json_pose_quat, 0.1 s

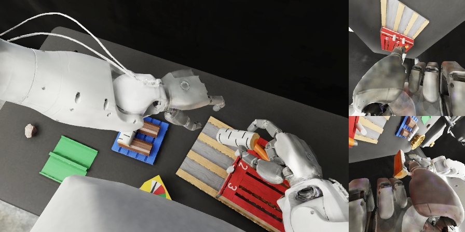R 423 -104 218, 17 72 -67, -98 22 -1, 34, tips -45 -76 195, -44 -121 195, -21 -78 98, -2 -81 93, 17 -87 81. L 459 4 197, 9 -33 -94, 86 -45 24, 46, tips -49 72 198, -47 127 196, -19 78 100, 0 81 94, 19 84 83. Camera 197 -11 842, 34 12 -93, 34 -94 0
{"right": {"position": [0.423, -0.104, 0.218], "rotation": [0.318, -0.573, 0.712, 0.251], "gripper": 0.034, "thumb": [-0.045, -0.076, 0.195], "index": [-0.044, -0.121, 0.195], "middle": [-0.021, -0.078, 0.098], "ring": [-0.002, -0.081, 0.093], "little": [0.017, -0.087, 0.081]}, "left": {"position": [0.459, 0.004, 0.197], "rotation": [0.168, 0.849, 0.499, -0.048], "gripper": 0.046, "thumb": [-0.049, 0.072, 0.198], "index": [-0.047, 0.127, 0.196], "middle": [-0.019, 0.078, 0.100], "ring": [0.000, 0.081, 0.094], "little": [0.019, 0.084, 0.083]}}

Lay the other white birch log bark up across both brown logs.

{"right": {"rotation": [0.318, -0.574, 0.712, 0.251], "gripper": 0.018, "thumb": [-0.046, -0.075, 0.195], "index": [-0.044, -0.120, 0.195]}, "left": {"position": [0.452, -0.019, 0.208], "rotation": [0.168, 0.808, 0.554, -0.107], "gripper": 0.048, "index": [-0.047, 0.126, 0.196]}}
